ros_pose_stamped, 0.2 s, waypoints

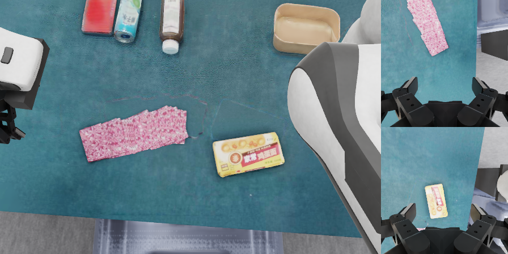R 325 -247 302, -4 -2 -100, -100 -2 4, 85. L 347 251 299, 2 0 -100, -99 14 -2, 85. Camera 105 -20 870, 34 0 -94, -1 -100 0
right_pose: {position: {x: 0.3251, y: -0.2468, z: 0.3015}, orientation: {x: 0.713, y: -0.701, z: -0.006, w: 0.022}}
right_gripper: {position: 0.0849}
left_pose: {position: {x: 0.3475, y: 0.2510, z: 0.2987}, orientation: {x: -0.654, y: 0.756, z: -0.007, w: 0.006}}
left_gripper: {position: 0.0850}

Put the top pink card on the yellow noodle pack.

left_pose: {position: {x: 0.3765, y: 0.2383, z: 0.2267}, orientation: {x: -0.539, y: 0.842, z: 0.005, w: -0.002}}
